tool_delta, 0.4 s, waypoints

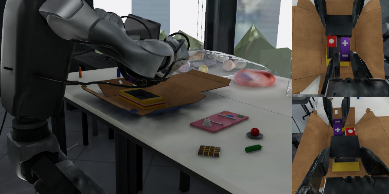R 1 252 1054, -44 57 69, 85 1 53, 56. L -48 247 1105, 31 82 -48, -84 0 -54, 20. Camera 326, 0 27 96, 100 0 0

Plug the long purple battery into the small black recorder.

R501499501500501500489 L507501504500501501488
